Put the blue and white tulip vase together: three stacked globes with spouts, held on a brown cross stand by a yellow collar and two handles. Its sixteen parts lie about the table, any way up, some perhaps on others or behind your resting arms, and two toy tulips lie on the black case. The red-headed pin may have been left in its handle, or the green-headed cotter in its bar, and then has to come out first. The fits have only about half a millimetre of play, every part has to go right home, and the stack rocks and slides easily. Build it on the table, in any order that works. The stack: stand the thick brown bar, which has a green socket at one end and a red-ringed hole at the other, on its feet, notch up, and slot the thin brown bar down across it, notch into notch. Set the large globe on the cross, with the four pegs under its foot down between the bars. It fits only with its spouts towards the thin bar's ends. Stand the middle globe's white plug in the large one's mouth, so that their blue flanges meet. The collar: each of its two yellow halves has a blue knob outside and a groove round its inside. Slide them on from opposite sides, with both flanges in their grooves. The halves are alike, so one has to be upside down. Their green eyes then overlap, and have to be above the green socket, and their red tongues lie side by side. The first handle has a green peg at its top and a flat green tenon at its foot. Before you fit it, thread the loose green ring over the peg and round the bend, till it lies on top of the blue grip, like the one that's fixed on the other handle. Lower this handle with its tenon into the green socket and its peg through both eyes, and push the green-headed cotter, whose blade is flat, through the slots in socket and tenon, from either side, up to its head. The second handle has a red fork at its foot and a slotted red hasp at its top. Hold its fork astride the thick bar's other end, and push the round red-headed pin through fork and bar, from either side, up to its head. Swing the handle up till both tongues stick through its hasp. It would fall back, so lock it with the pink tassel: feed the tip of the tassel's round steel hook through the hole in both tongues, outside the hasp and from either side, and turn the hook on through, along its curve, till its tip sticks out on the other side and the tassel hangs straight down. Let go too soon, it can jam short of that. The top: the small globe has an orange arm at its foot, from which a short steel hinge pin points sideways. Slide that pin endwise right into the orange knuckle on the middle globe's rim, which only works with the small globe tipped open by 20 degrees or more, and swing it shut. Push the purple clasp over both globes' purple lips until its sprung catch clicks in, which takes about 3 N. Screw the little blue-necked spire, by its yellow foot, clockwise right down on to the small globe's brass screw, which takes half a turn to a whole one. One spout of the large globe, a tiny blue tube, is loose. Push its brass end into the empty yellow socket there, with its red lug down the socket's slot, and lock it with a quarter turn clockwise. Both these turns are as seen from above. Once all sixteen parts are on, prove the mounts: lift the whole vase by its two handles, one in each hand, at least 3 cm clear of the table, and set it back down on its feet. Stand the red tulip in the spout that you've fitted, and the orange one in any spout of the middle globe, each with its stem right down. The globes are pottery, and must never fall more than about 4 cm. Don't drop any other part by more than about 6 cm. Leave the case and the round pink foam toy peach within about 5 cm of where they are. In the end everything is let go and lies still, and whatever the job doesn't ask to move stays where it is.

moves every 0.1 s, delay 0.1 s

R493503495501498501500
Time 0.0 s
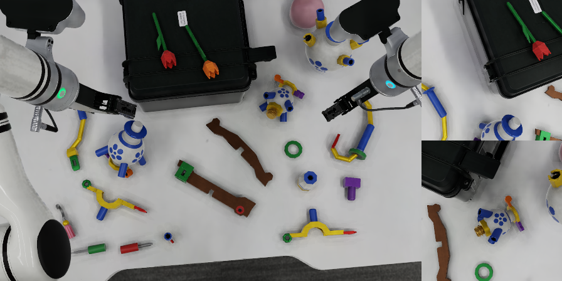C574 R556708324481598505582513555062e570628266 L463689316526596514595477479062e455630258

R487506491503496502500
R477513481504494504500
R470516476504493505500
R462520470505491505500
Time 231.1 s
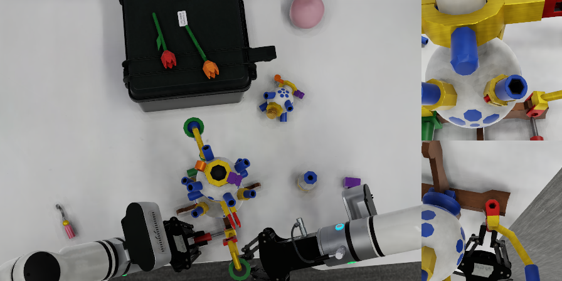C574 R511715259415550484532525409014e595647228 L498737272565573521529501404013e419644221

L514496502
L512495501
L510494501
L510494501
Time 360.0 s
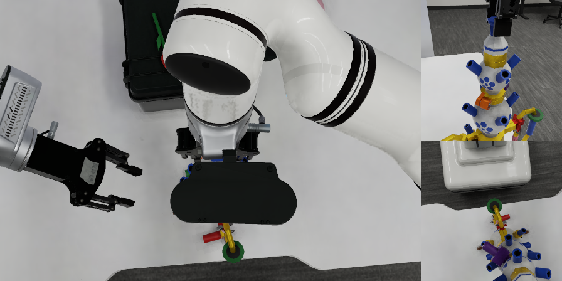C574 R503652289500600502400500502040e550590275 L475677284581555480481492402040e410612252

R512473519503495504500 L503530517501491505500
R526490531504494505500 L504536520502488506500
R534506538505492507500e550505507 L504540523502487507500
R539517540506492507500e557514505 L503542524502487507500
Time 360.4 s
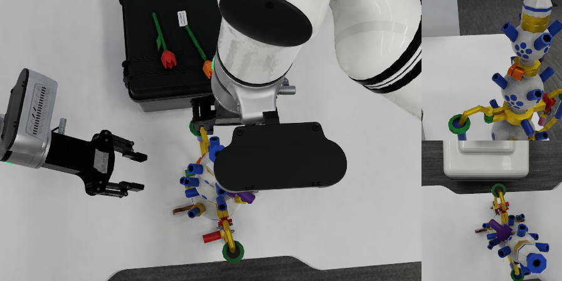C574 R508646298494600506401494491040e557587276 L476690292578562493496493400040e411616251

R539518539506492508500 L504540524503487506500
R541527532506493508500 L503536521502488505484
R542533526507493507500 L503533518502489504484
R541541512506493506500 L503527516502491503490e509518494
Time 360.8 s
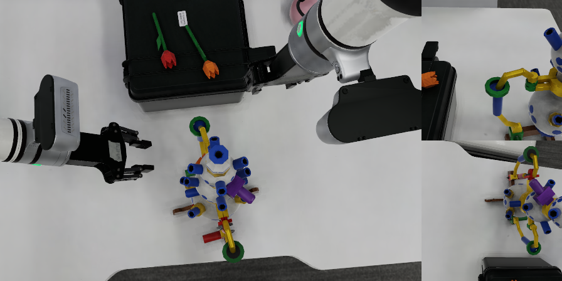C574 R522654313481597514404484475040e578595276 L476705302573568509515497401031e414622249

R539545501505494506500 L502524512501492503500e509516494
R538549492505494505500 L503518510501494502500
R537551489505495505500 L502514507501495502500
R535551484505495505500e535546452 L501507504501497501500
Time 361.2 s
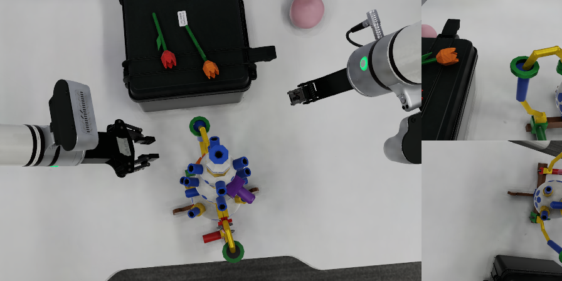C574 R536671314471594519410480462040e598610266 L477714307569571517525499403025e417627248

R534551481505495505500e529544447 L501503500
R525548470506494506500
R520543462507493506500
R511535452507493506489
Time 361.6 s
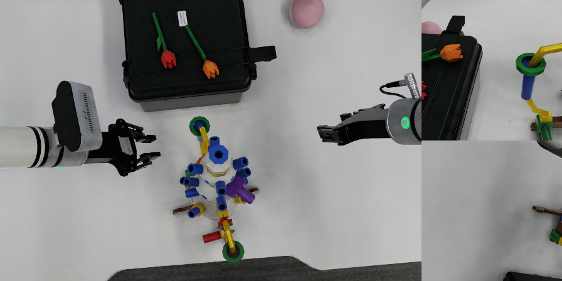C574 R548690307461589525416478450040e611626245 L477715308568571519527500404025e418628247

R506528447507494506489
R500523444508493506493
R499521445508494506500e492512419
R491514448509493507500e483507422
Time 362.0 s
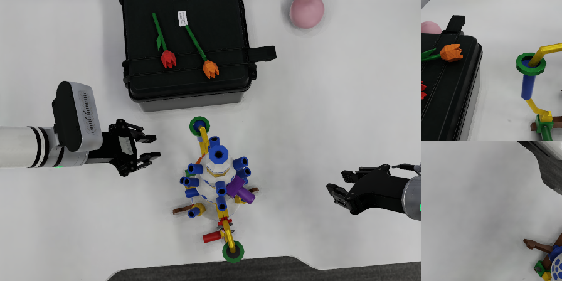C574 R550700287451582530426480436030e616632216 L477715308568571519527500404025e418628247

R483509450510493508500
R474500458513493508500
R470493465514494508500
R465487474514494508500
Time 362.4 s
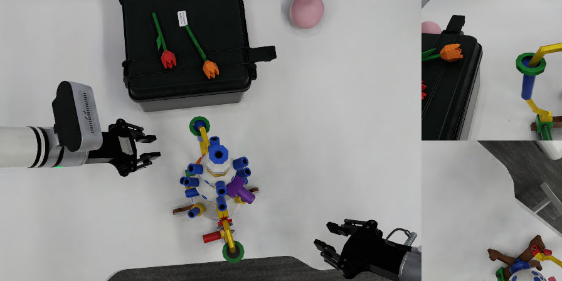C574 R543703268439570536439486422030e611632190 L477715308568571519527500404025e418628247

R463485479514494507500
R463486485513495506500
R465490488512496506500
R470499496509498504500
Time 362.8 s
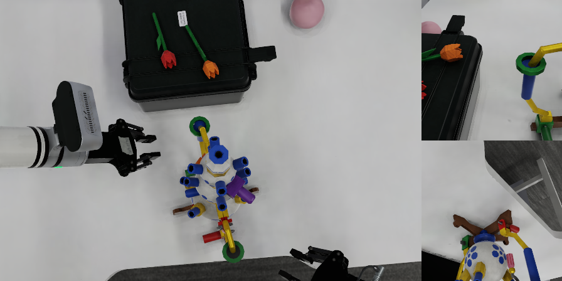C574 R528697258428556541450499414030e603631178 L477715308568571519527500404025e418628247

R474507502505500503500
R481509507503500502500
R487510509
R493506507e489509504
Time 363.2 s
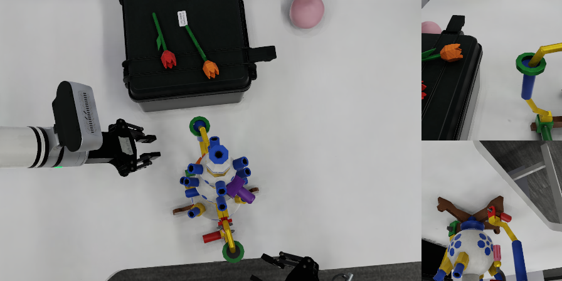C574 R519700258426551543451502413030e597634176 L477715308568571519527500404025e418628247

R496501503e492505500
R498499501
hold
hold
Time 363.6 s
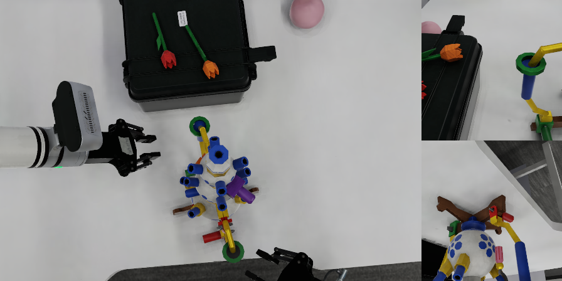C574 R518701259426551544451503413030e594636177 L477715308568571519527500404025e418628247

hold
L502508497499499501475
L504516495499497502475
L506524491499496502486
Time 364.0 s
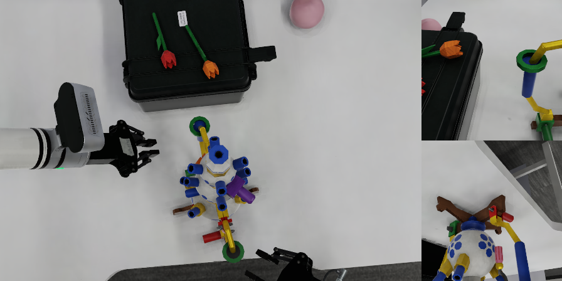C574 R518701259426550544451502413030e594636177 L477717308567572520528500404007e418629247

L507528490499495502500
L508531488499494503500
L509531488499494503500
L508529489500494502500
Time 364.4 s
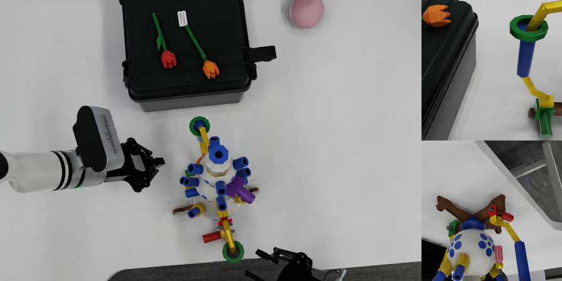C574 R518701259425550544451502413030e594636177 L480729304562575524536500407000e421634243

L507527491500494502500
L509523492499495502500
L511518494499496501500
L513509499
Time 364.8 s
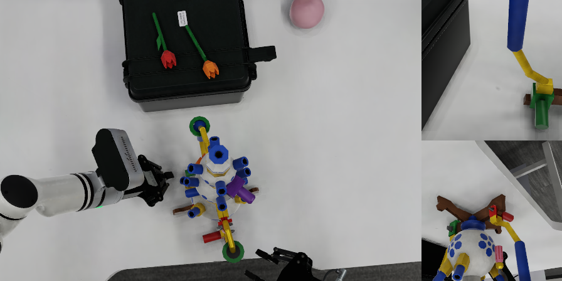C574 R518701259425550544451502413030e594636177 L483739300558577528543500410000e425639240

L513503502
L510499503
L506500502
L504500502
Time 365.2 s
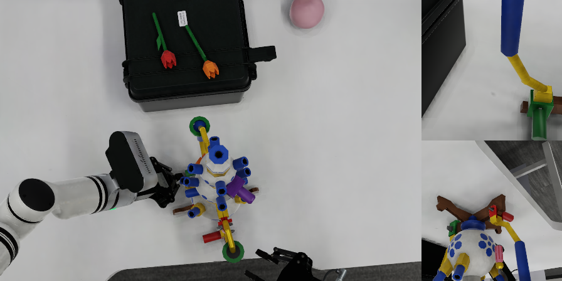C574 R518701259425550544451502413030e594636177 L487741300558577528544500410000e428641240

L505498502
L505498502
L505499502
L504499502
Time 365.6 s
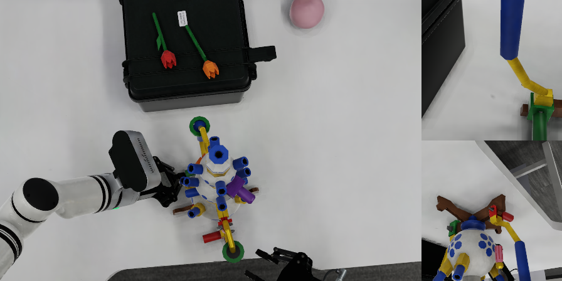C574 R518701259425550544451502413030e594636177 L489741301558577528544500410000e429641241

L502499502
L501498502
L501498501
L501498501
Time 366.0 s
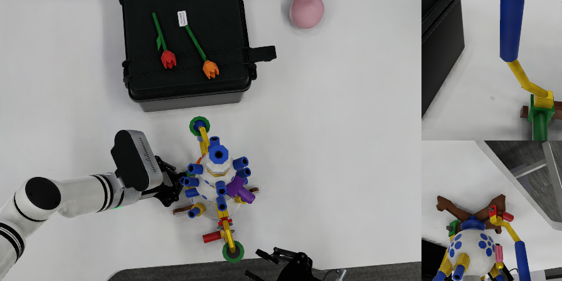C574 R518701259425550544451502413030e594636177 L489741301557577528544500410000e430641241

hold
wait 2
L496495500
L491490500
L491484504501503500524
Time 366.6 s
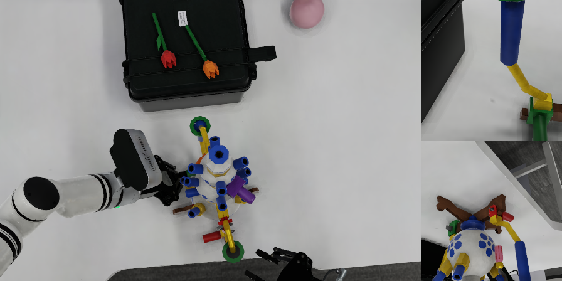C574 R518701259425550544451502413030e594636177 L489740301558576528544500410000e428640241

L494479508501505499524
L501474512501506498519
L503472514501507497500
R498507502 L505470514501507497500
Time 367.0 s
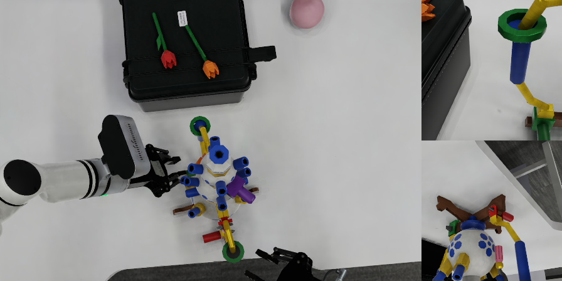C574 R518701259425550544451502413030e594637177 L487731304561575525537500407023e424636244

R495513504 L504471515501506497500
R491519506 L506471514502506498500
R488522508 L506472514501506498500
R487521509 L512478510501504498500
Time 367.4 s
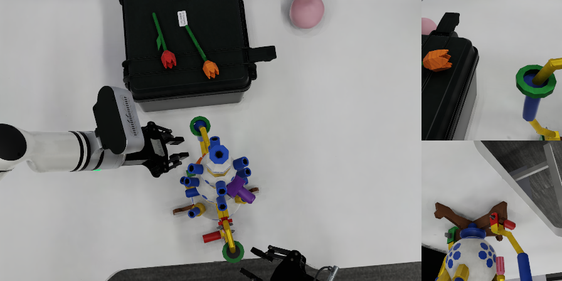C574 R516707260426551544451503413030e592640179 L489719310566572520529501404024e424631249

R486517510501500500500 L518485509e508498506
R485512509 L518498504
R486510508 L516506503
R489507507e502506512 L512510501
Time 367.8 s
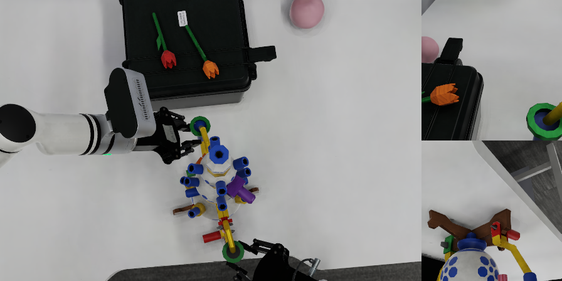C574 R511714264426551544451503413030e588644184 L495715313567571520527501404024e427630252

R491506506e506504511 L510507502
R497504504 L506503501
R501503500 L503500500
R500501499500500500470 L501499500500501500476
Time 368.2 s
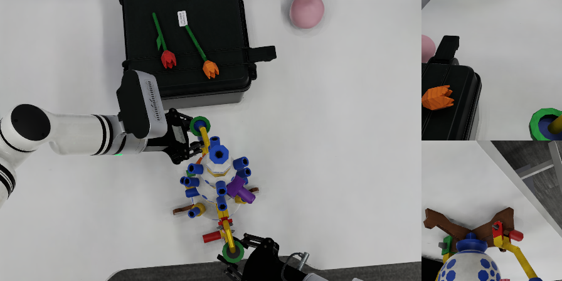C574 R508715266426550544451504413030e588646187 L498718314567571520527501404024e431631253

R500501499500500500470 L501500500500501500476
R500501499499500500482 L501499500500500500487
R500501499499500500487 L501499500500500500487
R500502498500500499487 L501499500500500499487
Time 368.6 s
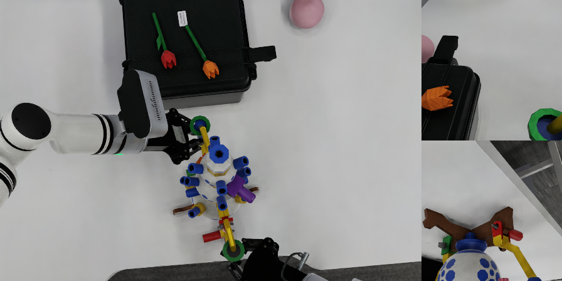C574 R507715266426550544450503413014e588646187 L498718314567572519526501404014e432631253

R501502498500500499487
R501502498
R501501499
R501501499
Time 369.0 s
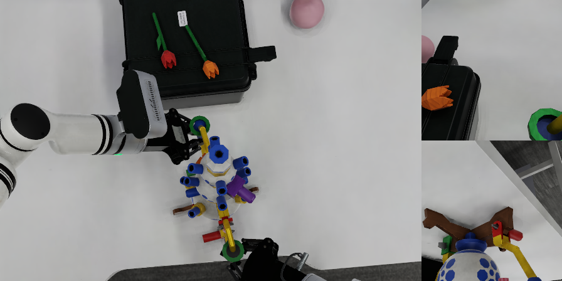C574 R507715266426550545450503413014e588646187 L498718314567571519527501404014e432631253

R501502499
R501502499
R501502499
R501502499
R501502499
R501501499
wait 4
R500497499 L500495501
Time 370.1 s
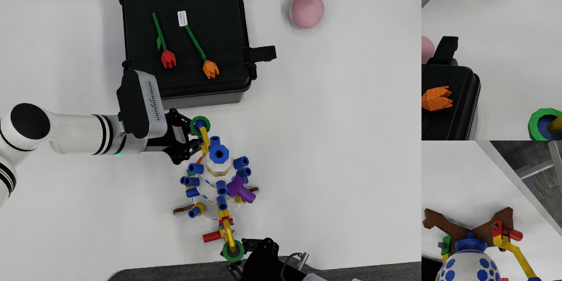C574 R507715266426550544450503413014e588646187 L498718314568571519527501404014e432631253

R500492499 L500491501
R500486500 L499486501
R499483500 L498484502
R499481500e512495500 L498482503
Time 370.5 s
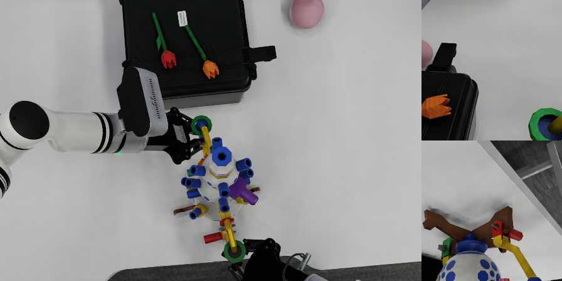C574 R508712265426551544450503413014e590645186 L498714313568571518526500403014e428629253

R499481500e512495500 L498482503
R500483501 L498484504
R499486501 L498487504
R498491500 L498493503
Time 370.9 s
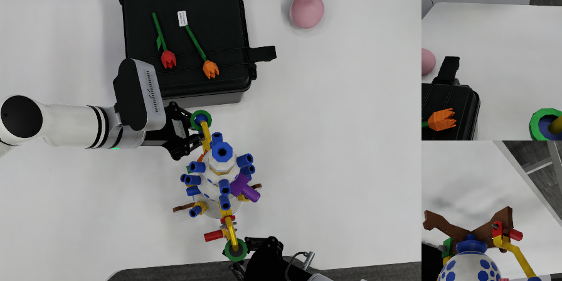C574 R508706265426551544450503413014e593643186 L498708313568571518526500403014e424626253

R499495501 L498497504
R499497501 L499499504
R498497501 L499499503
R498496500 L499498503
R498496500 L499498503
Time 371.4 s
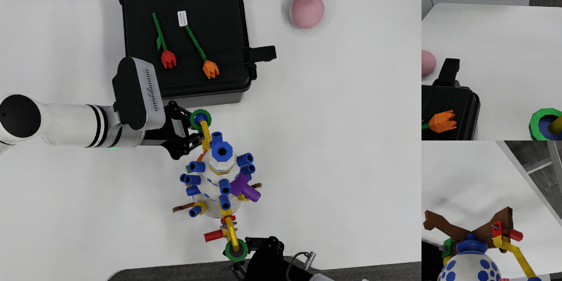C574 R508705265427551544450504413014e593642185 L498707313568571518526501403014e423626253

R498497501 L498499504
R497497501 L498499504
R497497501 L499499504
R497497501 L499498504
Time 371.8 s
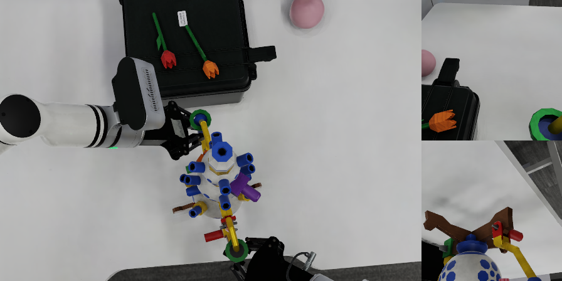C574 R508705265427552544450504413014e593642185 L498707313568571518526500403014e423626253

R497496501 L499498504
R497496501 L499498504
R497496501 L499498504
R497501501 L499503504
R497506501 L499508503
R498513500 L500514502
R497515499 L500516502
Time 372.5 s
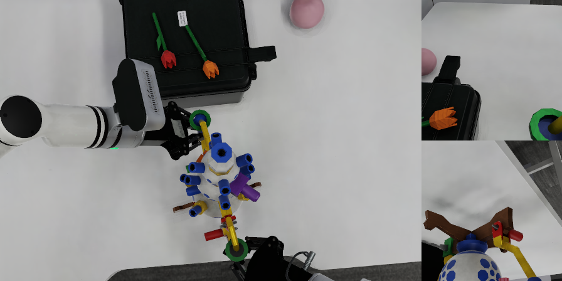C574 R508708266427551545450505413014e593643186 L498710313568571519526501403014e425627253

R497513500 L500515502
R497511500 L500512502
R497506500 L501507502
R497502500 L501503502
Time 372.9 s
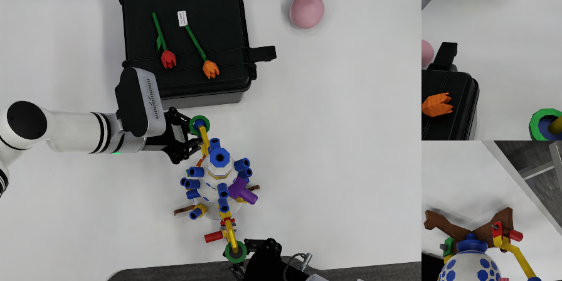C574 R508713265427551544450504413014e592644188 L498716313568571519526501403014e429630253

R498501501 L501501503
R497502500e503501505 L500502502
R497502500e504501505 L500502502
R498502499 L501503501
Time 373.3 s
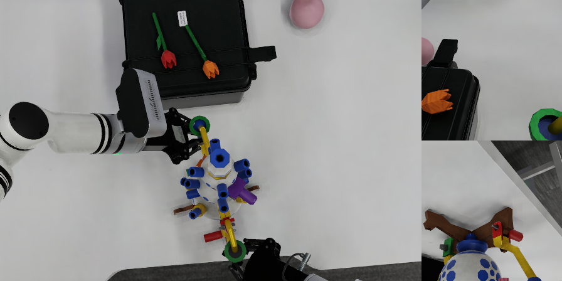C574 R508715266427551545450504413014e592645189 L498717313567571519526501403014e430631253

R499502500 L501502502
R498502500 L501502501
R498501499500499501517 L501501501500500500514
R498500499500499501517 L501500500500500500511
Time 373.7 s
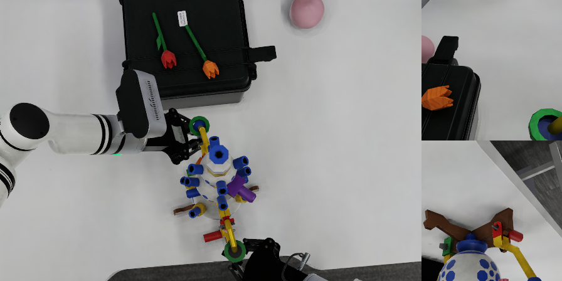C574 R508715266426551545450504413015e592645189 L498718314568571519527501404014e432631253

R499500499499500501514 L501500499500501500509
L497504497
L498504497
L499504496
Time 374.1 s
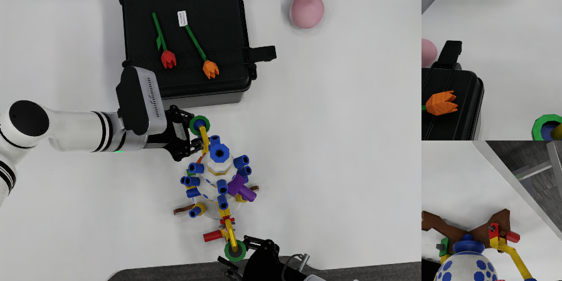C574 R508716265426551544451503413029e592645189 L498717315568570520527501404023e432631254

L498504496
L498504496
L498504496
R504496498 L493499495
R509493494 L489495494
R515492490 L482493494
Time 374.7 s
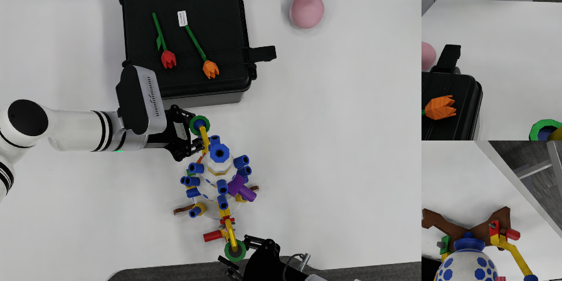C574 R508714265425550544451503413029e593644189 L498715314569570519527501404023e430630253

R518491488 L479491493
R512495492 L485496495
R505499496 L491503496
L496505496
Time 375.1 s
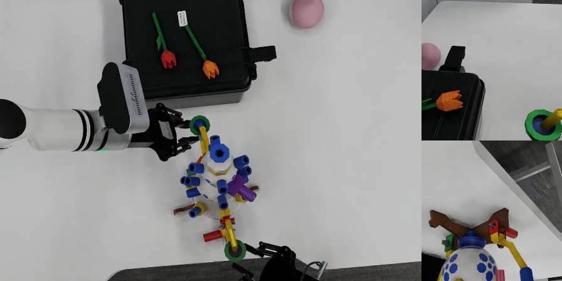C574 R513712262426550544451503413029e596641185 L493711313569570520527501404023e424628252

L496506497
L496506496
L498505496
L497505496
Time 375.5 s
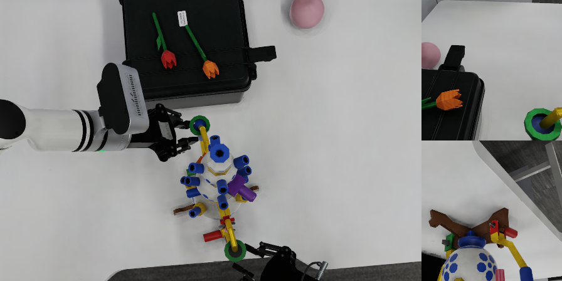C574 R513711262426550544451503413029e596641185 L493711313569570520527501404023e423628251

L497505496
L498505496
L497505496
L496505497
L496505497
L497505496
L498504496
